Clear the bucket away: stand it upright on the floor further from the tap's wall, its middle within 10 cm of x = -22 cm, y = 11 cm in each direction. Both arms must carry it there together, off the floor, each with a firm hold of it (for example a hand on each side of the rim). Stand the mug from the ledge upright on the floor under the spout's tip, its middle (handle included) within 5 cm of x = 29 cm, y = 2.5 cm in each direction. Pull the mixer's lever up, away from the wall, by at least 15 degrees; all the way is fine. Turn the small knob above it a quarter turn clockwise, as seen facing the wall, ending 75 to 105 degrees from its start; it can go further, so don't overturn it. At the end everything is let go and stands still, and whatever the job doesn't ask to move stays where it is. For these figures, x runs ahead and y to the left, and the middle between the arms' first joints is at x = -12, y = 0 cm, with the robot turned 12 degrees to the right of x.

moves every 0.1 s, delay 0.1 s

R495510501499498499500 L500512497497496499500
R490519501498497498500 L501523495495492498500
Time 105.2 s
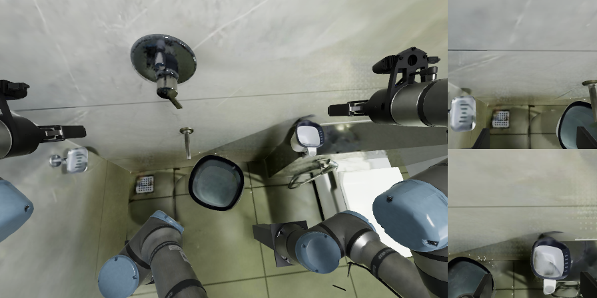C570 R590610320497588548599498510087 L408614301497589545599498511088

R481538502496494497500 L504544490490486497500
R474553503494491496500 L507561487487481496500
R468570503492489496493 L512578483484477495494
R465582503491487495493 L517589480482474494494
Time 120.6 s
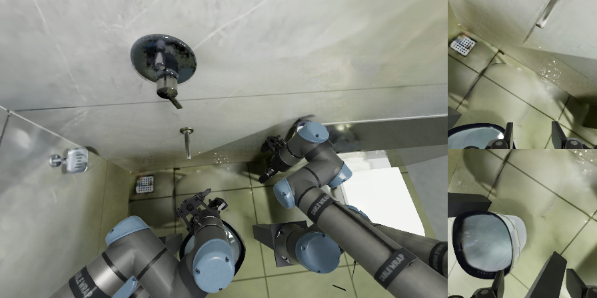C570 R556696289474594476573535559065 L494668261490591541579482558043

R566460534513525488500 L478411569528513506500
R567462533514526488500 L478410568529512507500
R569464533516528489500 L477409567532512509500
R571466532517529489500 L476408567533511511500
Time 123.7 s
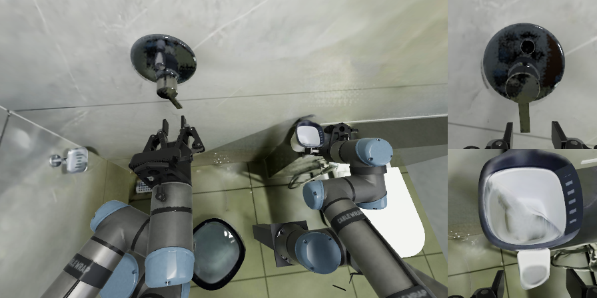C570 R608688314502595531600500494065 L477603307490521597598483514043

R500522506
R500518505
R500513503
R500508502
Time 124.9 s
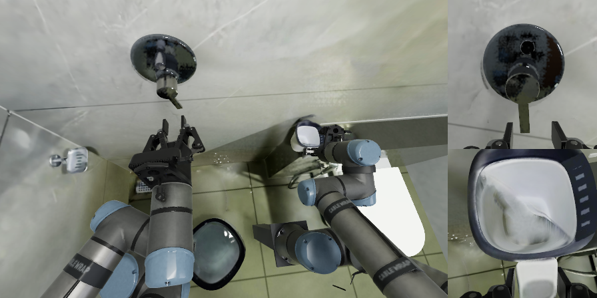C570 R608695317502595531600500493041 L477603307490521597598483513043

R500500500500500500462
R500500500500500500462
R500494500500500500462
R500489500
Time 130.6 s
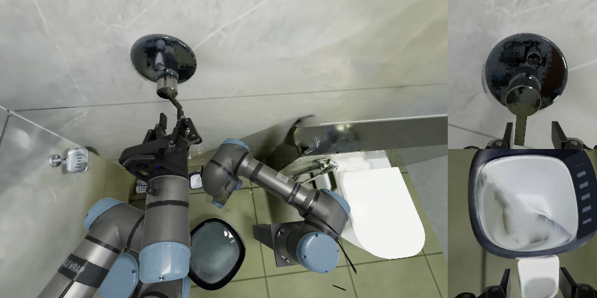C570 R488848312469595498491499600057 L475598311491519598592465516041

R507477501 L484453546508492455500
R508466503 L486466553506494465500
R511456503 L489482554504496478500
R513450503 L491493554502498488500
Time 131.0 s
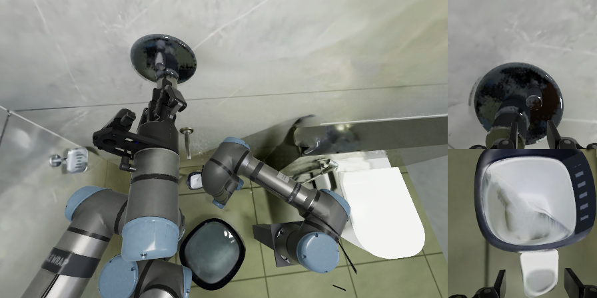C570 R490844311470595498491500600062 L472587321491516598571432518034

R512454503 L493499545502499494500
R511460503 L495502538501499497500
R507471502 L496502528
R504481502 L497502521
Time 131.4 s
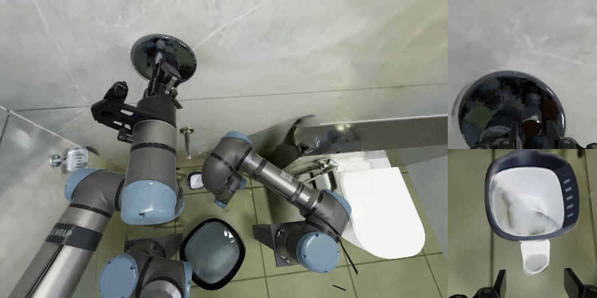C570 R493834312470595498491500600061 L470586332490516598566427518033

R501489502 L498501514
R500493502 L499500509
R499496502 L499499505
R499497502 L499499502
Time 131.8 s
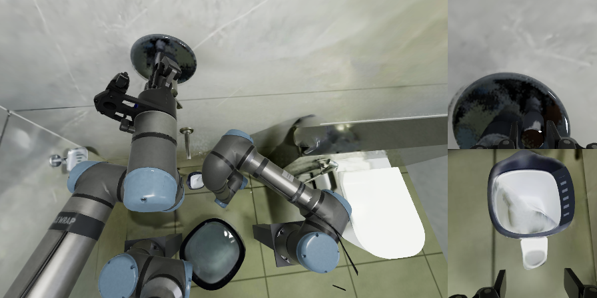C570 R494831312470595498491499600061 L470586336490516598565426518033

R499498501
hold
hold
hold
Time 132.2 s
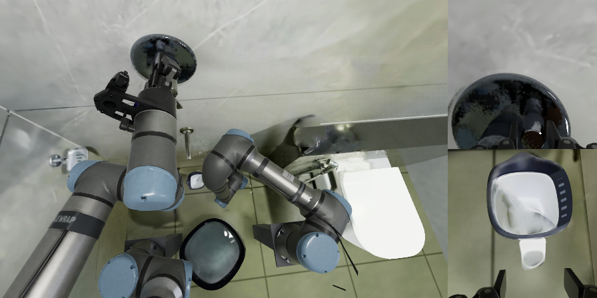C570 R493830312469595498491499600061 L469586337490516598565426518033

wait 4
L500500500500501501493
L500500500500501501493
L500500500500501502488
L500500500500500502488
L501501500500500502473
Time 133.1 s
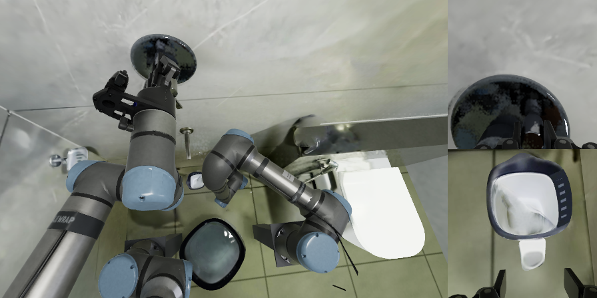C570 R493830312469595498491499600061 L469586337491515598566427518027

L501500500500500501474
L501500500499501505475
L501500500499501509475
L501500500498503521490
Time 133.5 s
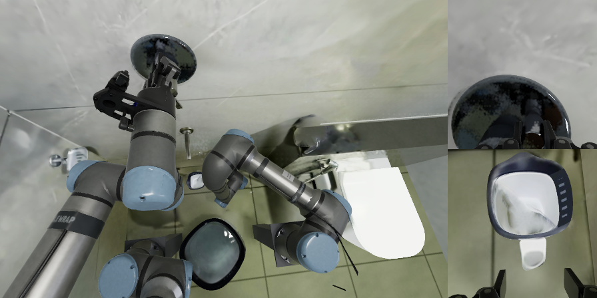C570 R493830312469595498491499600061 L469586337490515598568428518026

L501500500496505531490
L501500500495507545490
L501500500494509556490
L501500500493511566490
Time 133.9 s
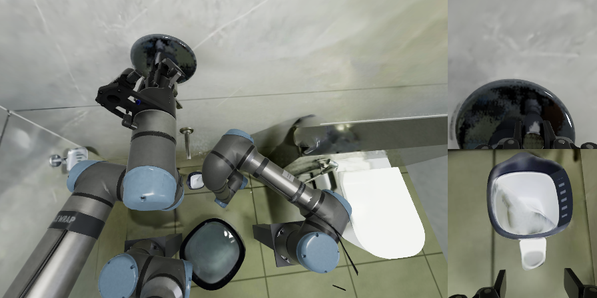C570 R493830312469595498491499600061 L469586337490515598583447517026

L501500500492512573490
L501500500492512576490
L501500500492512576490
L501500500493511570490
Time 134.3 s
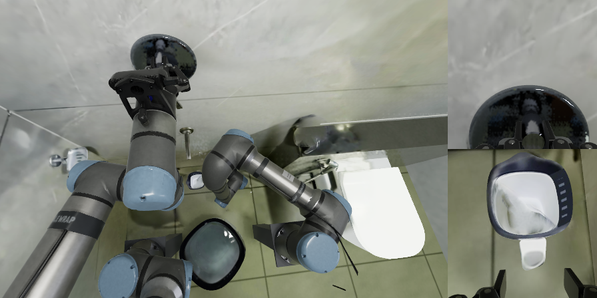C570 R493830312469595498491499600061 L470586337490516598600502509024

L501500500493510564490
L500500500495508550490
L500500500496506539490
L500500500497504525490
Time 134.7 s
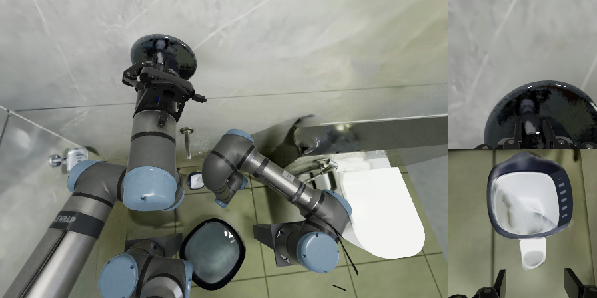C570 R493830312469595498491499600061 L470586337490515598584554500025

L500500500498503515490
L500500500499501507490
L500501500499501503490
hold
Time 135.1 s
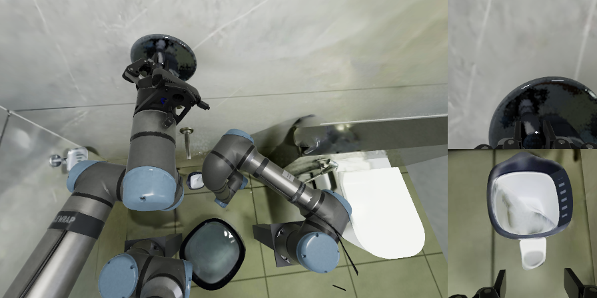C570 R494830312469595498491499600061 L470586337490516598575567497026

hold
hold
L500501500500500500514
L500500500500500501511
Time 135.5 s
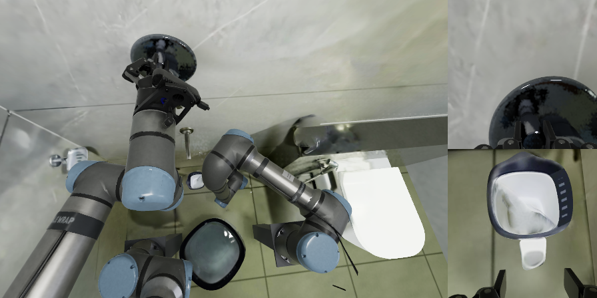C570 R494830312469595498491499600061 L470586337491516598574567496026

L500500500500500500511
L500500500500500500511
L501499494500500499508
L501499488
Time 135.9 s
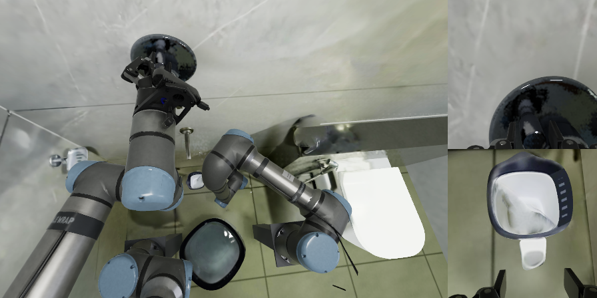C570 R494830312469595498491499600061 L470586336491516598574567496037

L503497476
L504495466
L506497451500499497500
L507499440500499493500
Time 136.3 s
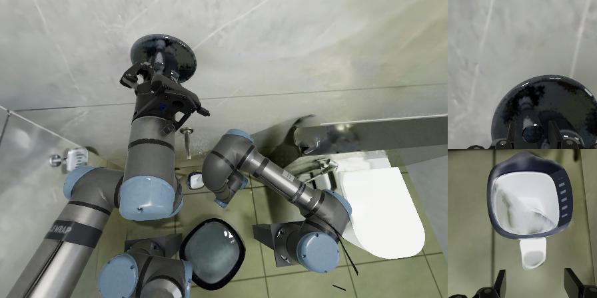C570 R494830312469595498491499600061 L470585332491516598574567496037

L508518450501496478500
L508536464501495464500
L508552480502493452500
L508562492502492444500
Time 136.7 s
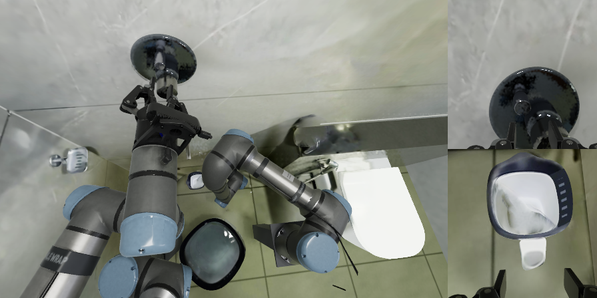C570 R493830312469595498491499600061 L472588320491517598583555498037

L509568498502491440500
L509572501502491438500
L508564512502493447500
L505556521501494456500
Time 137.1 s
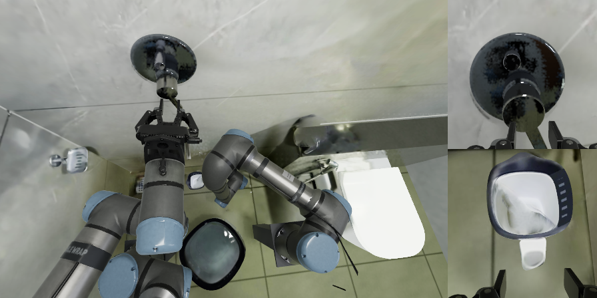C570 R493830312469595498491499600061 L474604319493519598599510505037

L503541526501496470500
L500528529500497482500
L499518526500498490500
L499511522500499495500
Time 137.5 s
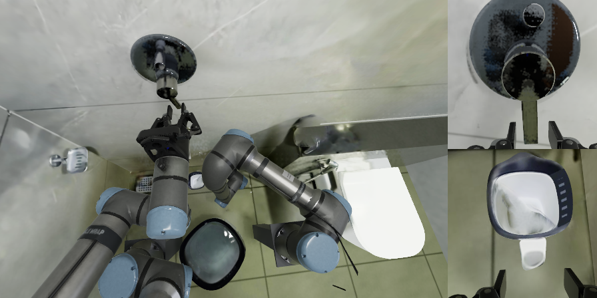C570 R493830312469595498491499600061 L475615324495520598598481509037

L499505516
L500503510
L500501506
L500500503
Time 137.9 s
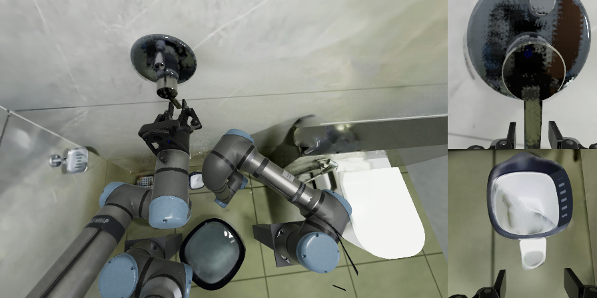C570 R493830312469595498491499600061 L475617328495520598597478510037

L500500502
hold
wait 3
L500500500500500500489
L500500500500500500489
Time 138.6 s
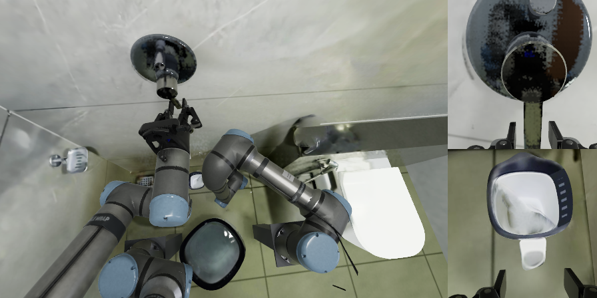C570 R493830312469595498491499600061 L475617329495520598597478510037

L500500500500500500483
L500500500500500500483
L500500500500500500488
L500500500500500500489
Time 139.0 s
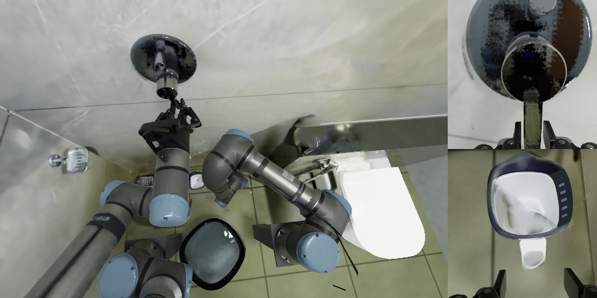C570 R493830312469595498491499600061 L475617329495520598597478510026

L500500500500500500480
L500500500500500500480
L501500498498501500483
L501500497496501500483
